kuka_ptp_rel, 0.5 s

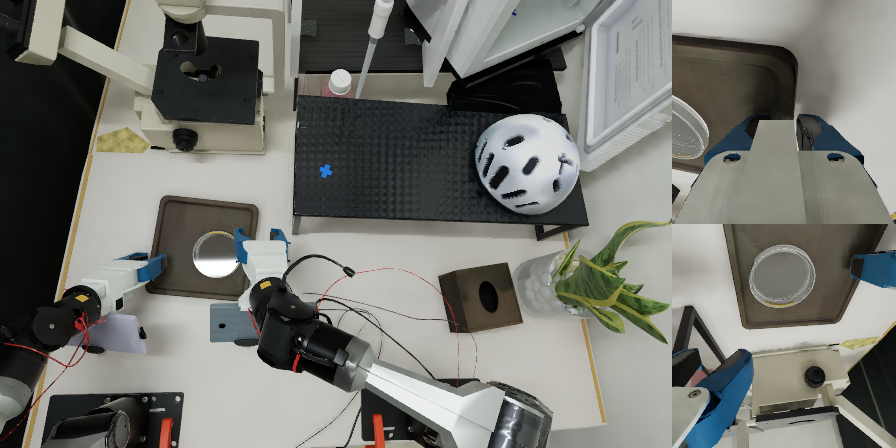R joints 61 95 -71 -31 46 38, 311 37 125, 53 16 -83, -3 99 17, 42. L joints 6 72 -26 -26 29 -13, 290 248 11, 40 -24 -88, 9 97 -22, 20. Camera 152 -5 854, 24 -13 -96, -3 -99 13

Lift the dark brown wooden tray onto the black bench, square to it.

R: PTP_REL {A1 -1.15, A2 6.43, A3 0.55, A4 -7.59, A5 -5.43, A6 9.60}
L: PTP_REL {A1 0.34, A2 -2.59, A3 -2.49, A4 2.69, A5 4.44, A6 -2.96}
L: GRIP(25.0)
